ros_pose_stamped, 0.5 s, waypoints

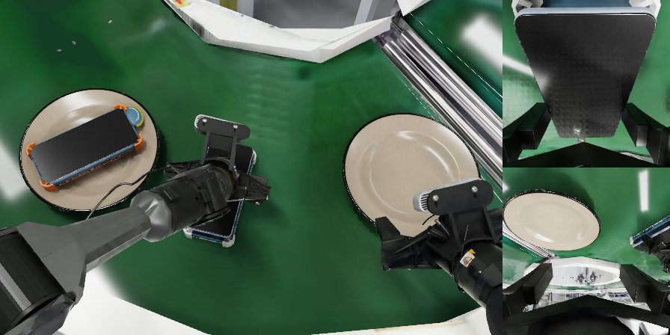R 278 -197 192, 62 27 -74, -40 92 -1, 83. L 361 80 41, 50 -5 -86, 10 99 0, 75. Camera 11 8 871, 41 3 -91, 14 -99 3
right_pose: {position: {x: 0.2783, y: -0.1965, z: 0.1920}, orientation: {x: -0.193, y: 0.913, z: 0.072, w: 0.353}}
right_gripper: {position: 0.0833}
left_pose: {position: {x: 0.3610, y: 0.0800, z: 0.0414}, orientation: {x: 0.049, y: 0.964, z: -0.012, w: 0.261}}
left_gripper: {position: 0.0748}

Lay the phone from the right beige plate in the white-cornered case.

right_gripper: {position: 0.0838}
left_pose: {position: {x: 0.3605, y: 0.0808, z: 0.0352}, orientation: {x: 0.051, y: 0.965, z: -0.008, w: 0.255}}
left_gripper: {position: 0.0627}
